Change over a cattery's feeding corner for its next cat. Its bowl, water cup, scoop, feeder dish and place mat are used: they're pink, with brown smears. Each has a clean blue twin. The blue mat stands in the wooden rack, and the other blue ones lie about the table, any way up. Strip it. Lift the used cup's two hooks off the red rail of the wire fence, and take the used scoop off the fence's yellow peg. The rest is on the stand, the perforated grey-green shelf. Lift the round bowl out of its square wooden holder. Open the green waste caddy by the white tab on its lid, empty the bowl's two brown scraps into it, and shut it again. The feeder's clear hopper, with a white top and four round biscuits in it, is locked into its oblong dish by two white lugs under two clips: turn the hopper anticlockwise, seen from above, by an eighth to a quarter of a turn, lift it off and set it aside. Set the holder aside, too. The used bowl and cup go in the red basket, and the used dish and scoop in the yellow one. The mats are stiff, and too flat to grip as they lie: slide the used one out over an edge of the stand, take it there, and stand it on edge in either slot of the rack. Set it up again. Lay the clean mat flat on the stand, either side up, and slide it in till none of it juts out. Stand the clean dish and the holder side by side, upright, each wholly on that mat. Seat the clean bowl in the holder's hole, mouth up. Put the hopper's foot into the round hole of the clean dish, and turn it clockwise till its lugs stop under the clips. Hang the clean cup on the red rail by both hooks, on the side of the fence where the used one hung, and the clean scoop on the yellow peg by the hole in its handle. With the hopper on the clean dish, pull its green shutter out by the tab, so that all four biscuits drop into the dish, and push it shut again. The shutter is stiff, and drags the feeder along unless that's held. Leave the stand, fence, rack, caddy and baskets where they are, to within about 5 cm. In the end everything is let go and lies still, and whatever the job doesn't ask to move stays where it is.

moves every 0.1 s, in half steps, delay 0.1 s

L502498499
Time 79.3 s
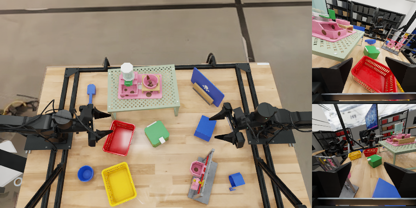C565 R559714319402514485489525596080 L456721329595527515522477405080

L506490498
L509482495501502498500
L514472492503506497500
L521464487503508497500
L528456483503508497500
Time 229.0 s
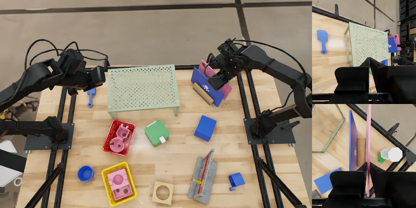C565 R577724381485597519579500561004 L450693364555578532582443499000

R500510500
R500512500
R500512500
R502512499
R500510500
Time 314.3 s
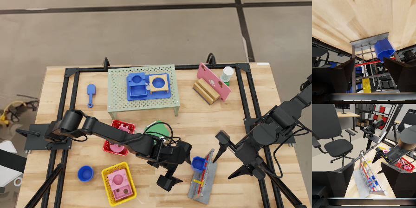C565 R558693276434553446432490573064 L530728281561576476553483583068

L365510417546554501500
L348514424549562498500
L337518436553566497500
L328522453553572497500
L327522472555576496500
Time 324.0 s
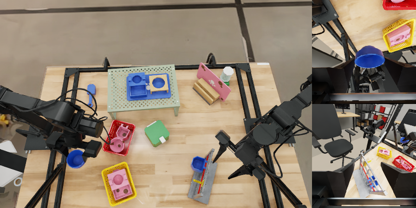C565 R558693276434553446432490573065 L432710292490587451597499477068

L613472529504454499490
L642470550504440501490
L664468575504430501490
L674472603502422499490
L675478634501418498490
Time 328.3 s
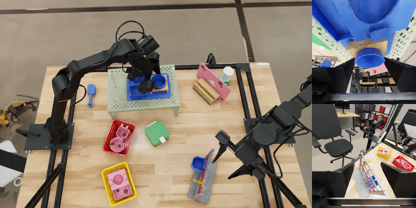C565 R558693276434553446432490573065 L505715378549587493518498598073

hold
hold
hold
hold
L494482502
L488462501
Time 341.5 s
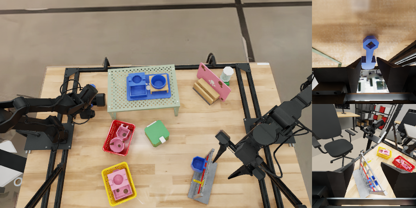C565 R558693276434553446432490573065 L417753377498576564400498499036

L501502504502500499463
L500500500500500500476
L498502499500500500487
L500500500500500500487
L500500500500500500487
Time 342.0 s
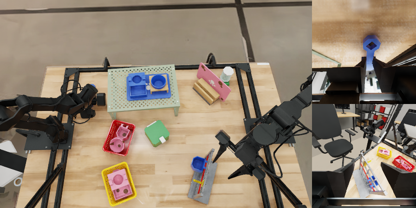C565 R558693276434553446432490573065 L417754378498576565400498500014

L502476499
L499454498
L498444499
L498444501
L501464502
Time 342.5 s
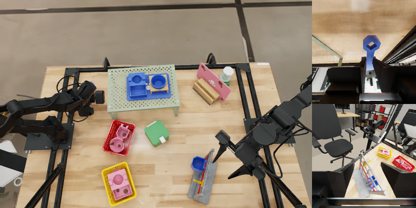C565 R558693276434553446432490573065 L417747378498576565400497500014

L500488500
hold
hold
L495480489
L489458478
L480434462
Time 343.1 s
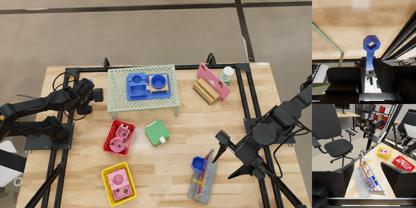C565 R558693276434553446432490573065 L417740377498576565400498500014

L476418455
L473410450
L473410450
L473410450498500501490
L473410452
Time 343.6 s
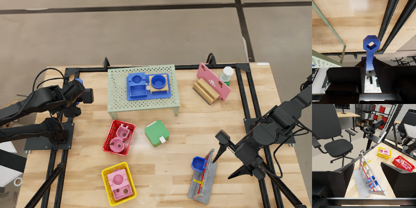C565 R558692276434553446432490573065 L412722367498576565400497500014

L478426461
L483444470
L491470484
L496490495
hold
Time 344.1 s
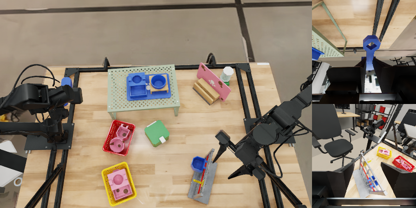C565 R558692276434553446432490573065 L407705358499576565400500500014

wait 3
L506500500498500499490
L517498501498498494490
L532498501496496487490
L550498500496494478490
L568496497494492473490
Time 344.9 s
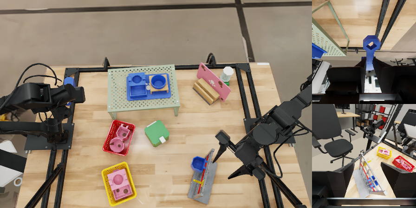C565 R558692276434553446432490573065 L411705358503577564400505498014

L584496494490490467490
L597498490487488462490
L608498485483486457490
L620500477480486454490
L631500470476486453490
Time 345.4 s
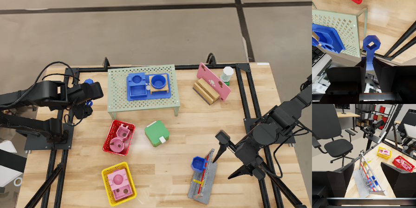C565 R558692276434553446432490573065 L432706356517579558405529488014

L636502460471486452490
L642506450467486451490
L644508439463486453490
L645508428459486454490
L642514416454488457490
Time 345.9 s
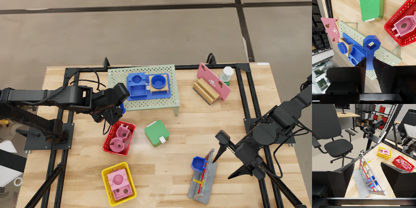C565 R558692276434553446432490573065 L471708344546579541430561462014

L639516407450490458490
L630518397449492463490
L620520391449492467490
L610522386445494470490
L601522385445496475490
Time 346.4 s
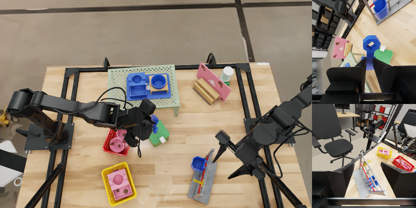C565 R558692276434553446432490573065 L504712319569571515456557431014

L588524382446498479490
L574526384447500482490
L561526390450500488490
L550524395453502491490
L539524405458502494490
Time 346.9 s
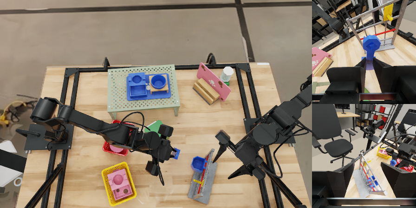C565 R558692276434553446432490573065 L524719291579560488465528410014

L529522416463502496490
L522518427470504496490
L516516441477504499490
L508512458483504499490
L506508477489502499490
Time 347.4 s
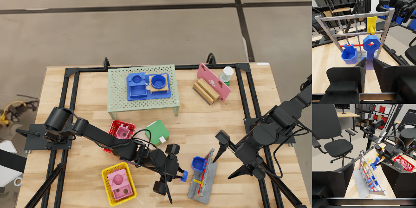C565 R558692276434553446432490573065 L530723274581551472465504407014

L503504491
hold
hold
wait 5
L504500499
L508498498
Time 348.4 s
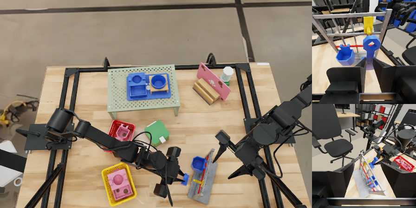C565 R558692276434553446432490573065 L531724272581550470464501407014

L507500496
L507502496
L507502496
L507502496
L510500497
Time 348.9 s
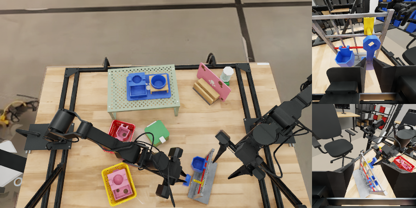C565 R558692276434553446432490573065 L533724271581550470464501407014

L510500497
L510500497
L507500496
L509498495
L510498497
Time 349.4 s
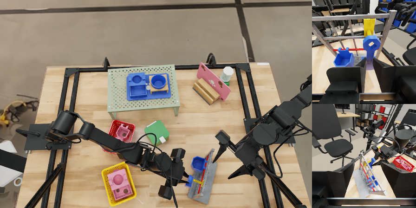C565 R558692276434553446432490573065 L535724270581550470464501407014

L510498497
L509502495
L509500495
L510498497
L510500497
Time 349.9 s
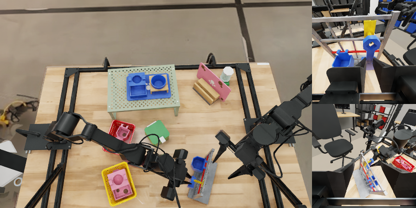C565 R558693276434553446432490573065 L537724269581550470464501407014

L509500495
L510500497
L510500497
L510502497
L508502498
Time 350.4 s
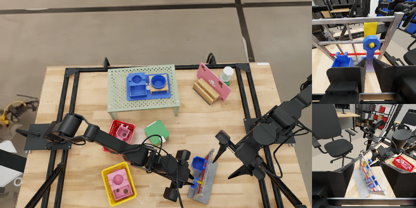C565 R558693276434553446432490573065 L540724269581550470464501407014

L507502496
L508506498
L510506497
L506504498
L502504499
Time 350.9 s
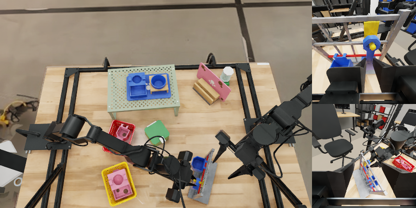C565 R558693276434553446432490573065 L542725268581550470464501407014

hold
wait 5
L500500500500500500516
L500502500500500500516
L499498498500500500514
hold
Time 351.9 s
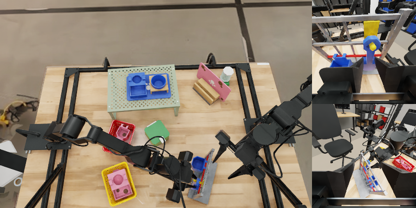C565 R558693276434553446432490573065 L542725268581550470464501407027

hold
hold
hold
L490484507
L476470509
L469462513
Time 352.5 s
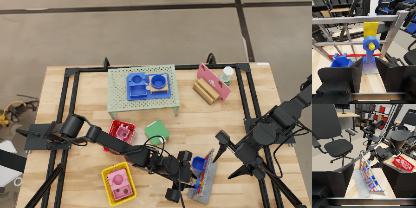C565 R558693276434553446432490573065 L540723268581550470464501407029

L468458512
L481478506
L495492504
hold
hold
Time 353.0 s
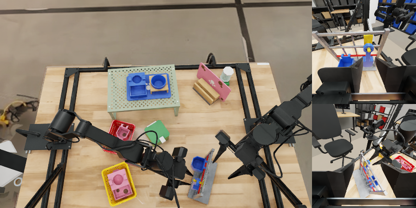C565 R558693276434553446432490573065 L536717270581550469464501407029

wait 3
R499500502
R495502510500502500500
R487502520501506502500
R479506529501510502500
R473506541499512502500
R470510553499516502500
R468510562501518502500
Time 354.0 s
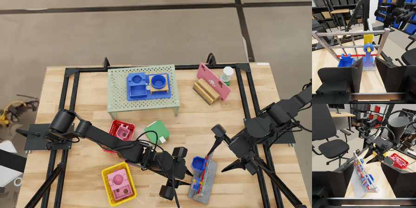C565 R554693282430552450437490577065 L536717270581550469464501407029

R467512570501520504500
R466514583501522504500
R470514590501524504500
R475514599501526504500
R479516606502528506500
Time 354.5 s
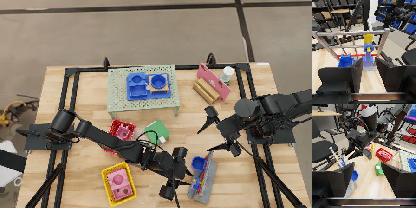C565 R546696301421550464453488587065 L536717270581550469464501407029

R487516610502530506500
R495518616502532506500
R504516620504532507500
R515520621504532507500
R525518620506534507500
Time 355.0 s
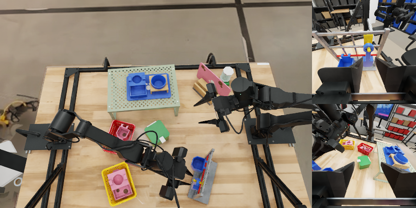C565 R543701332412546490481485597065 L536717270581550469464501407029

R533516619506534507500
R543516617506534507500
R553516609506534507500
R562516603508534506500
R566516595509534503500
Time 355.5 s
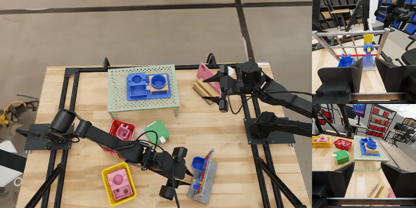C565 R553705361410540519512480597065 L536717270581550469464501407029

R571518585509534503500
R575516578509532503500
R577516569509530502500
R578514558509530502500
R577516550509528502500
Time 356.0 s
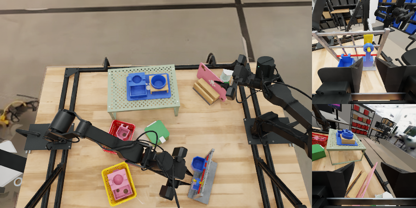C565 R571709381419535546539473588065 L536717270581550469464501407029

R575514542509528502500
R570512533508524500500
R564510527508522500500
R558510520508520500500
R551508516506518498500
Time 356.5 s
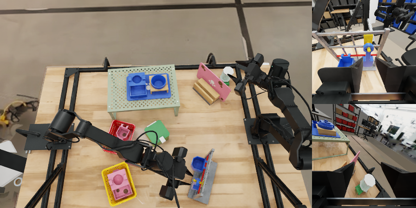C565 R589712390431530566557468575065 L536717270581550469464501407029

R543508512504516499500
R534506509504512499500
R524504505504508499500
R513502502
R504502501
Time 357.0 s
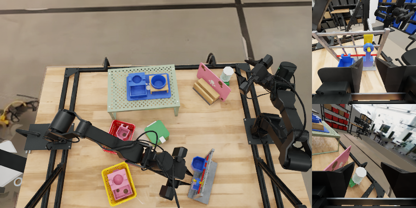C565 R597713393439528574565465567065 L536717270581550469464501407029

hold
hold
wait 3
R501506502496500501500
R501522510487502504500
R501544518475504507500
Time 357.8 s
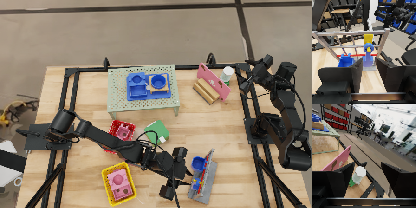C565 R598714393438529573565466568065 L536717270581550469464501407029

R500562523467504510500
R499574523461504509500
R497580520459504510500
R498576513462506507500
R500562506470506505500
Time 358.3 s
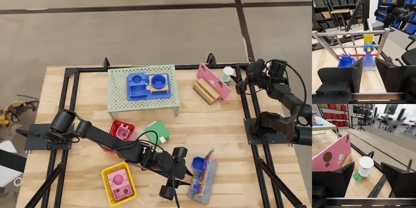C565 R597730397438545564569493572065 L536717270581550469464501407029

R499540502482502503500
R501516502492502502500
hold
hold
hold
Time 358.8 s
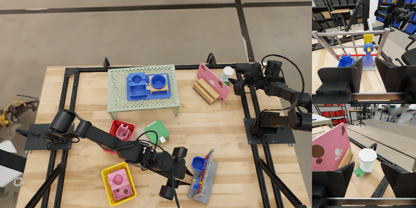C565 R597737397438551560570502571065 L536717270581550469464501407029

hold
R492506507
R486512515
R483514520
R483514520
R484512517
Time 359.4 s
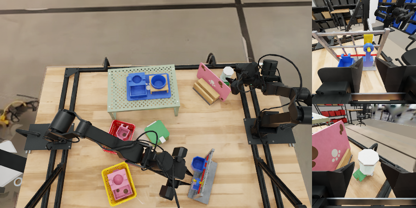C565 R594739400438551560570502571065 L536717270581550469464501407029

R482512518
R483512520
R489508512500500500460
R497502505500500500460
R501498502501500502460
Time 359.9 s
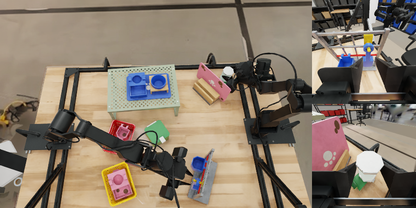C565 R591742403438552560570502571050 L536717270581550469464501407029

R500500500500500500460
R500500500500500500460
R502498501500500500460
R500484500
R500468500
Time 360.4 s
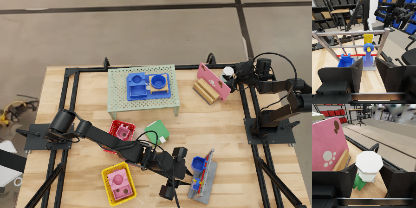C565 R591742403438552559571503571047 L536717270581550469464501407029

R500450500
R500434500
R499416498
R499406498
R501398498
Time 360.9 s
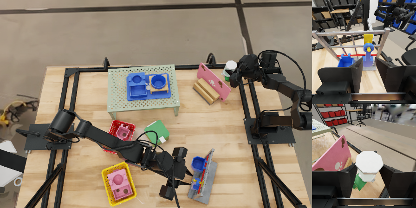C565 R591727403438552559570503571047 L536717270581550469464501407029

R499396498
R499414498
R500432500
R500464500
R502486499
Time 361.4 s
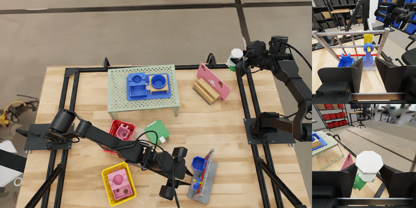C565 R591707403438552559570503571047 L536717270581550469464501407029

hold
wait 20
R494496502
R483490507500496500490
R467478514502488499490
R448468522500482500490
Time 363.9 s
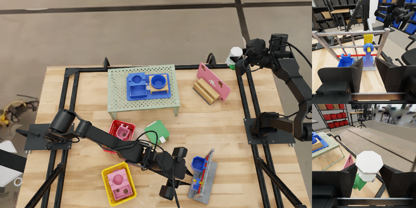C565 R589705404437552558569502573047 L536717270581550469464501407029

R428460525500476500490
R407456525500472500490
R390454524502468499490
R372456519500466500490
R357462511500464500490
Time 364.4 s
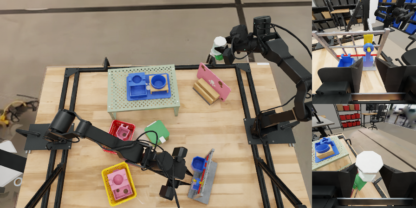C565 R567695410425551542550502587047 L536717270581550469464501407029

R341466499500462500490
R333472485500460500490
R330480469500460500490
R330490452500462500490
R333498435500462500490
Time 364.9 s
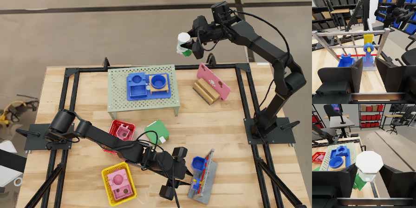C565 R527689407416552514518502598047 L536717270581550469464501407029

R341504422501464502490
R358508415501466502490
R376514412500470500490
R396514416500474500490
R418514426500478500490
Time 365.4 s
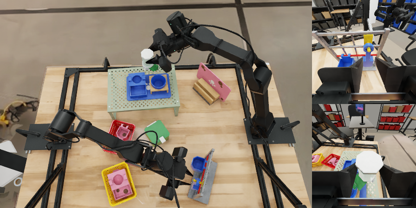C565 R491692387415551489488502599047 L536717270581550469464501407029

R442514444500486500490
R469508467500492500490
R488502487
hold
hold
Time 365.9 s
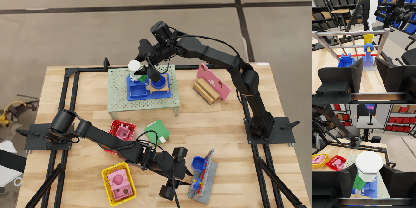C565 R481695377416551481479502598047 L536717270581550469464501407029

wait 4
R501502502
R500508500
R500512500
R500512500
R500506500
R499504498
